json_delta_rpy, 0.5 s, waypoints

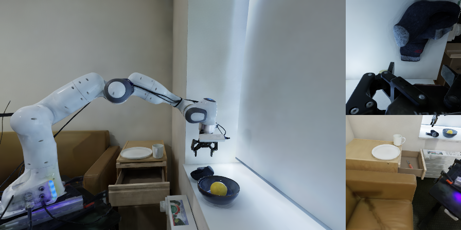R 679 -387 342, 13 16 -98, -67 74 3, 90. Camera -190 -855 713, 77 62 -13, 63 -78 1

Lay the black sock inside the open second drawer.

{"arm": {"position": {"x": 21.9, "y": 12.7, "z": -91.4}, "rotation": {"roll": -0.6, "pitch": -0.6, "yaw": -0.3}}}
